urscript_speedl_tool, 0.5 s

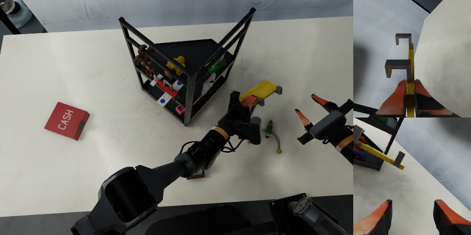R 369 675 258, -40 36 84, 69 -48 54, 53. L 223 697 282, 68 17 71, 27 84 -46, 8. Camera 874, -1 95 31, 100 1 0

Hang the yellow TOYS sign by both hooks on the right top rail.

speedl(in_tool([0.060, -0.056, 0.000, 0.02, 0.17, -0.69]), a=5) # right
rq_move(89) # right
speedl(in_tool([0.020, 0.000, -0.068, -0.05, -0.04, -0.73]), a=5) # left
rq_move(255) # left
